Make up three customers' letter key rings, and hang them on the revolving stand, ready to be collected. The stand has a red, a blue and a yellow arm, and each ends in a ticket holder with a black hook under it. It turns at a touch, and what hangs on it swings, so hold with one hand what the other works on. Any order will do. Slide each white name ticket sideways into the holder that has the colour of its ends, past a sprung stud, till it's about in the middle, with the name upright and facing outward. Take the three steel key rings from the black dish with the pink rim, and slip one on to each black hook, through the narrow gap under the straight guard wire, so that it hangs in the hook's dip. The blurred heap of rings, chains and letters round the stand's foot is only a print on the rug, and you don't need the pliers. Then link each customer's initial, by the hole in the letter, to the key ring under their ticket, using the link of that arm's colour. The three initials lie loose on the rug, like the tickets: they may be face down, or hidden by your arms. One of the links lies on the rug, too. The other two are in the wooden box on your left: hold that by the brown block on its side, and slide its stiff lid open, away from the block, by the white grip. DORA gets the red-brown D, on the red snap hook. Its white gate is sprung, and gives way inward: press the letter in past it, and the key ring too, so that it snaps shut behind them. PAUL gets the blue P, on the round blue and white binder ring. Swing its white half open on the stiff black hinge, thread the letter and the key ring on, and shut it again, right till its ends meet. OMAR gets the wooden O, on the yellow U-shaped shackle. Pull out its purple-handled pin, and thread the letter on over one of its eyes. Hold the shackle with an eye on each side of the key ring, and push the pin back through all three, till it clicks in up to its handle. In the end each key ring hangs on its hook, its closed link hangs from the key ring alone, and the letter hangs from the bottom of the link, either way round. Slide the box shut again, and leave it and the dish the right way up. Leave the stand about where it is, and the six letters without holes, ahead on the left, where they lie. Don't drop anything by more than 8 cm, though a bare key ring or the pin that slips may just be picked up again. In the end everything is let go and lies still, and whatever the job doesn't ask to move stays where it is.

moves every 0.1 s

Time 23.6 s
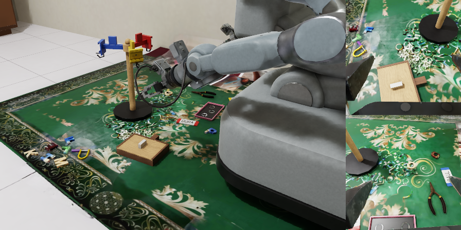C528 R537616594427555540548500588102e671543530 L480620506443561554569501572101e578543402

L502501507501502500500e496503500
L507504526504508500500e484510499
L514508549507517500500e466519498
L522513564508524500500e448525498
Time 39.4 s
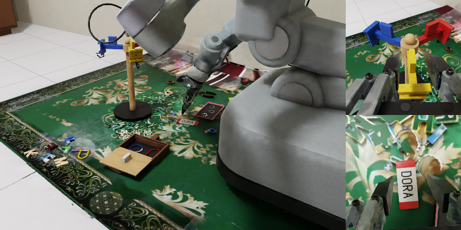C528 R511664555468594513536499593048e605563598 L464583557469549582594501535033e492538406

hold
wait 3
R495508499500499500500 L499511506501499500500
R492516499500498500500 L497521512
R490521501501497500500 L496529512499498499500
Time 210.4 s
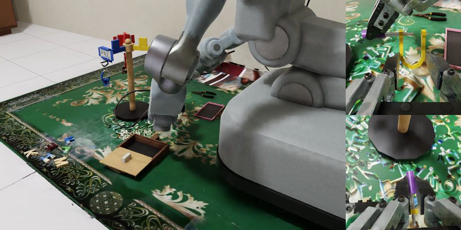C528 R490654568441577525519483597010e611566592 L506658560517539591598500482034e502564432

R493500501
R496500500
hold
hold
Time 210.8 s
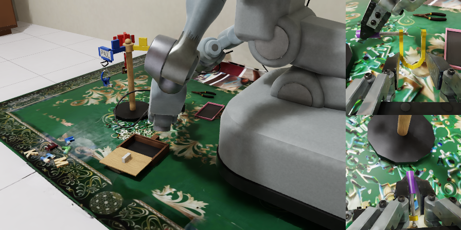C528 R489654568441576525520483597010e610566592 L506658560517539591598500482034e502564432

hold
R500500499500500500530
R500500499500500500530
R500500500500500500524
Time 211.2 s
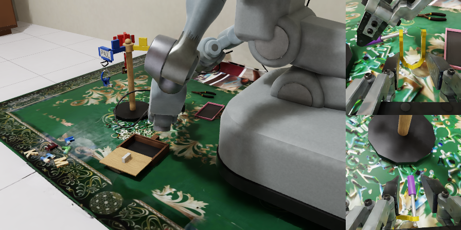C528 R489654568441576525519483597034e610566592 L506658560517539591598500481034e502564432

R500500500500500500507
R501500500
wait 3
R506489499
R511477497
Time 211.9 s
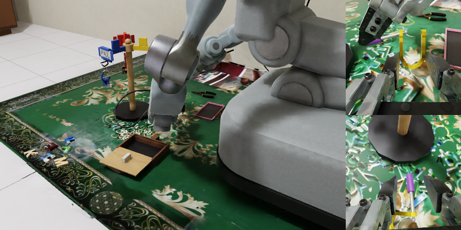C528 R491652568441577525519483597037e611565593 L506658560517539591598500481034e502564432

R510482511499501501519
R508494527497502503519e512484521
R508501536498503503513e511483522
R507501536499503502500
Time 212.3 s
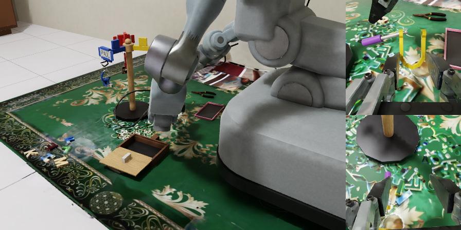C528 R494649576440576525522486597055e616561599 L506658560517539591598500481034e502564432

R506504534499502502500
R506504540499503503500
R504503529500502502500
R504504528499502502500
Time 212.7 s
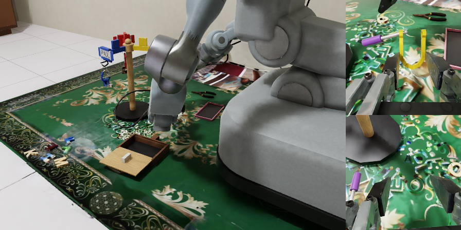C528 R497651588438575524525490596055e621556604 L506658560517539591598500481034e502564432

R504505531498502503500
R507507543499504502500
R504504529500503502500
R503505528500502502500
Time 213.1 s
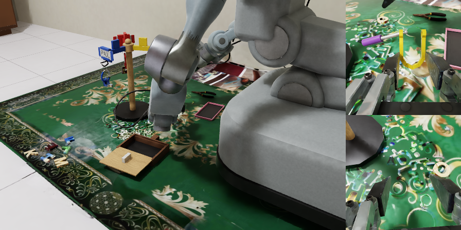C528 R499653600436573524528493596055e623552607 L506658560517539591598500482034e502564432

R505509531498502502500
R508511539499503502500
R505507529500503502500
R503509522
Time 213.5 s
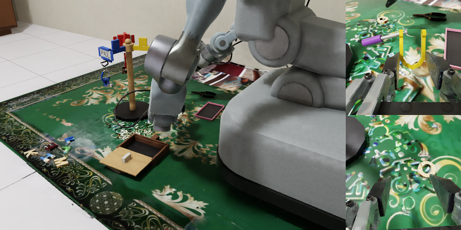C528 R501657610435572524531496595055e625551608 L506658560517539591598500482034e502564432

R502510518499502502500
R503510518
R502509515
R502507511499501501500
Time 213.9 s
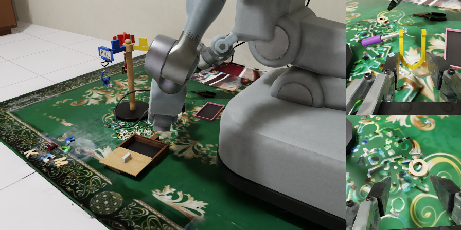C528 R502661615434571524532497595055e624551608 L506658560517539591598500482034e502564432

R500504510
R501504510
R500504508
R499503508500501501500
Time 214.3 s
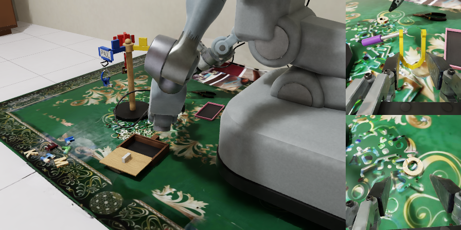C528 R503663619434571524533498595056e624551607 L506658560517539591598500482034e502564432

R499502508
R500502507
R499500504
R498499502
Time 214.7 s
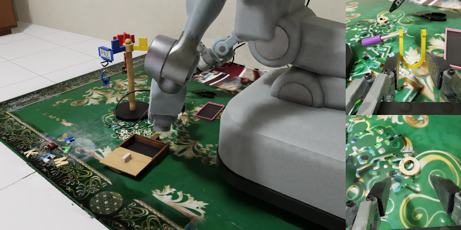C528 R503664620434571524533499594056e624551607 L506658560517539591598500482034e502564432

R498498501
R498498501
R498498501
R498498502
R498498502
R498499501
hold
R499499501
R499499502
R499499502
R499499502
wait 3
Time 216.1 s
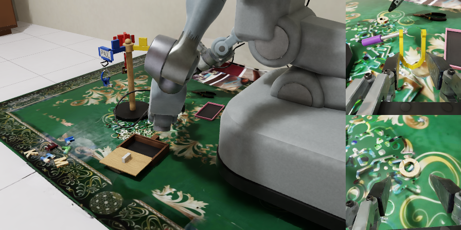C528 R503663620433570525533499594056e623552607 L506658560517539591598500482034e502564432

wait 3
R493508502
R487515505
R490512504
R494511505
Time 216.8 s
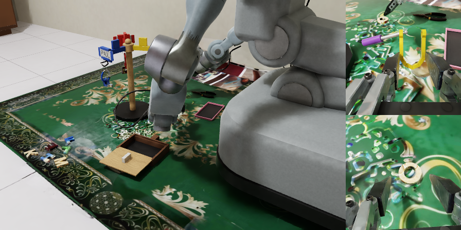C528 R499667622433570525534499594056e619555606 L506658560517539591598500482034e502564432

R494512503
R492511502
R494509503
R496508502
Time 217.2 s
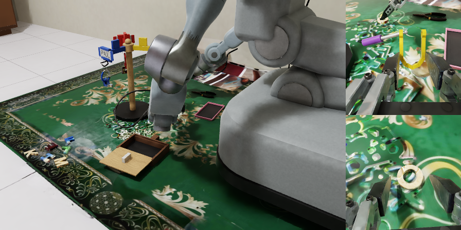C528 R495671623433570525534499594056e615557604 L506658560517539591598500482034e502564432

R497508501
R498508500
R499506500
R499506500
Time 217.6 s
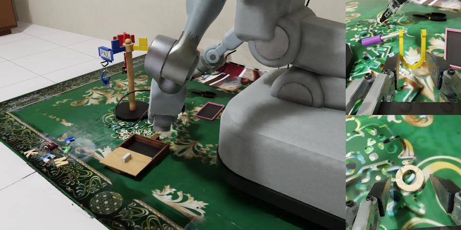C528 R494673624433570525534499594056e612558603 L506658560517539591598500482034e502564432

R498506499
R499504499500500500460
R500502499500500500460
R501502499500499500460
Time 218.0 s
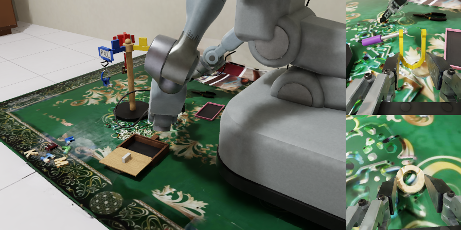C528 R494674624433570525534499594039e611559603 L506658560517539591598500482034e502564432

R501502498500499500462
R501502498500500499462
R501502498500500499462
R501502498
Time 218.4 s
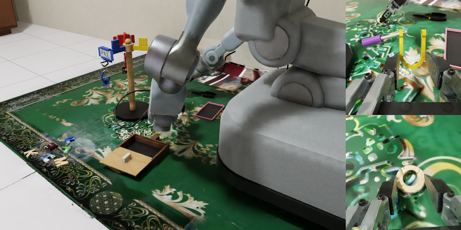C528 R494674624433570525534499594039e612558603 L506658560517539591598500482034e502564432

R502502498
R502502498
R502502498
R502502498
R502502498
R502502498
R501501498
R501501498
R501501499
R501501499
R501501499
R501501499
R501501500
R501501500
R501501499
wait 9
R504487499
R506474497
R504462484493499503490
R502456469485497506490
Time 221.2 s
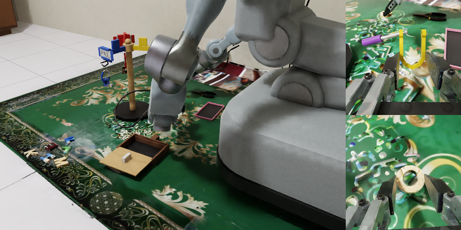C528 R498668621434572522533502594039e618554606 L506658560517539591598500482034e502564432

R504464466485497507490
R504473469488498506490
R504478468488497505490
R501484483493498504490
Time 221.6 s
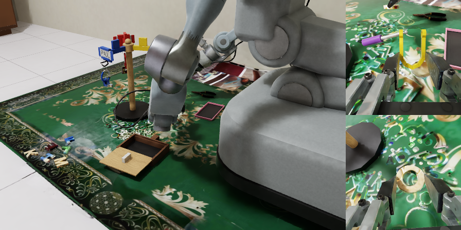C528 R502657605429570503528524593039e628548609 L506658560517539591598500482034e502564432

R502486484493499504490
R503485474490499504490
R506484470488498504490
R501487482493499504490
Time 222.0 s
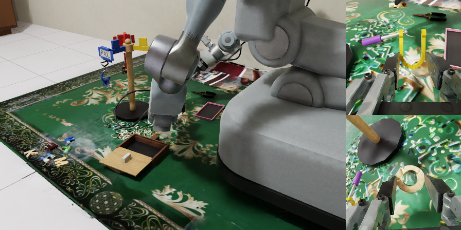C528 R505653594426567491524538589039e632546609 L506658560517539591598500482034e502564432

R502489484494499504490
R504487475490499504490
R507487470488498504490
R502490483493499504490
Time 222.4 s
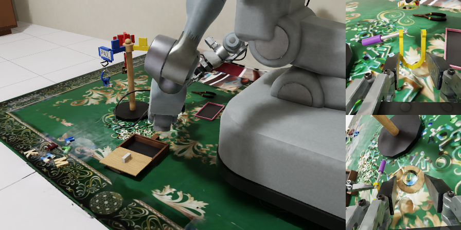C528 R508650583424562480520551584039e635545608 L506658560517539591598500482034e502564432

R502490484493499504490
R503488478491499504490
R505489478492499503490
R503490482493499503490
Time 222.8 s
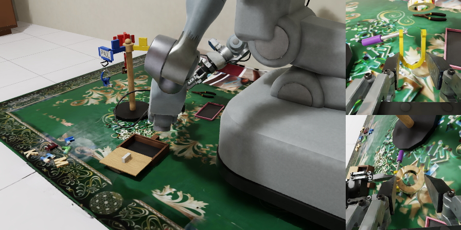C528 R511647575423558473517560578039e637545608 L506658560517539591598500482034e502564432

R500492491496500503490
R496499494
R494502494499500502490
R494503493
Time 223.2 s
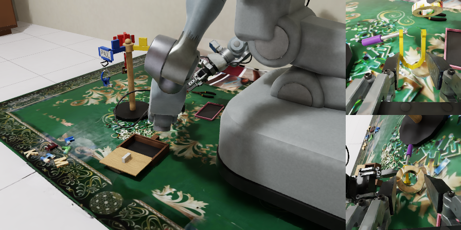C528 R511647569422555469515564575039e637546606 L506658560517539591598500482034e502564432

R495503497499500501490
R495501497
R495501497
R494501497
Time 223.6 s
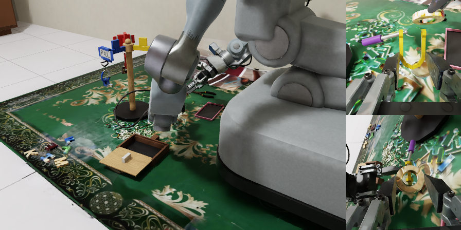C528 R510649567422554468515565574039e636548605 L506658560517539591598500482034e502564432

R495502497499501502490
R495500500
R497499503
R496497504
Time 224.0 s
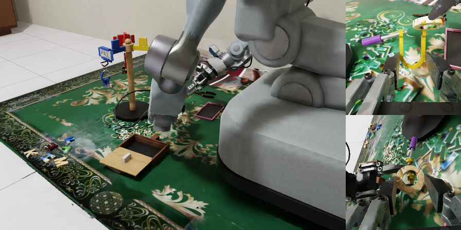C528 R510650565422553467515566573039e636549604 L506658560517539591598500482034e502564432

R496497504
R496497504
R496497504
R496498503
R497498503
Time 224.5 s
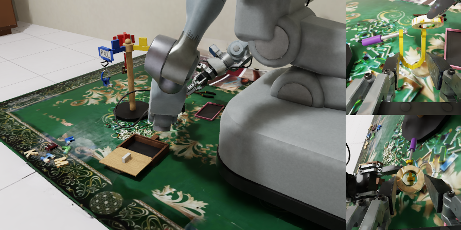C528 R510649566421553468515566573039e636549604 L506658560517539591598500482034e502564432

R497498502
R497498502
R498498502
R498498502
R498498502
R498498502
R498498502
R498499502
R498499501
hold
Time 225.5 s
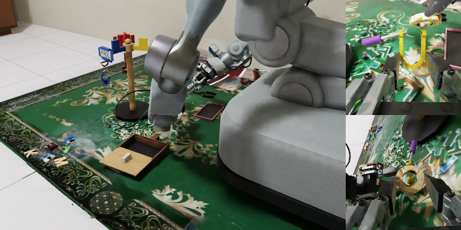C528 R509649566421553468514566573039e635549604 L506658560517539591598500482034e502564432

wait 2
R500504497502499498490
R500509495504498497490
R499509491502498498490
R500508491
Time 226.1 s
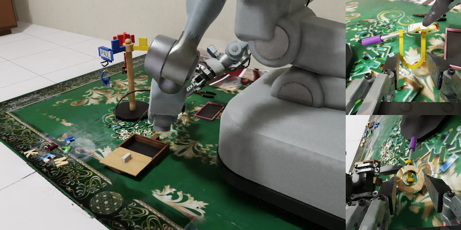C528 R509651565423555469515564576039e634550604 L506658560517539591598500482034e502564432

R501508494
R501508495
R501507494
R501508493
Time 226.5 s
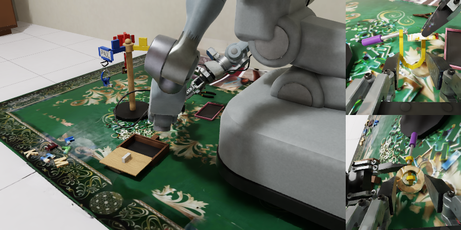C528 R508653563423555468515564576039e633552603 L506658560517539591598500482034e502564432

R502507495
R503505497
R503503499
R502502498
R502502498
R502502498
R502502498
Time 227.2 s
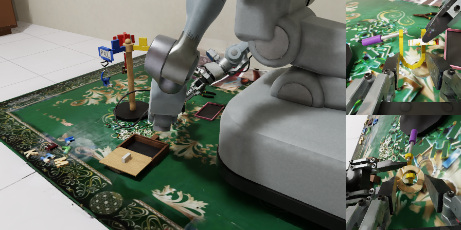C528 R508654562423555468515564576039e633553602 L506658560517539591598500482034e502564432

R501502499
R501501500
hold
hold
R500500500500500500516
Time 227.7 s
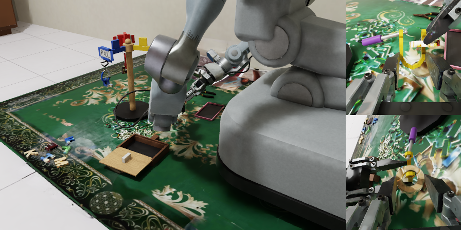C528 R508655562423556468515564576039e633553602 L506658560517539591598500482034e502564432

R500500500500500500516
R500500500500500500514
R500500500500500500505
hold
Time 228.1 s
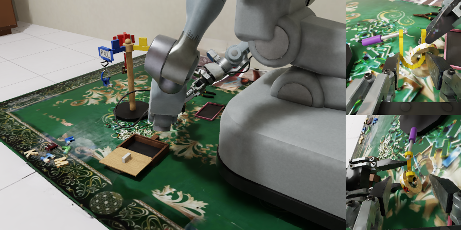C528 R508655562423556468515564576054e633552602 L506658560517539591598500482034e502564432

hold
hold
R505494504
R509488508
R511485511
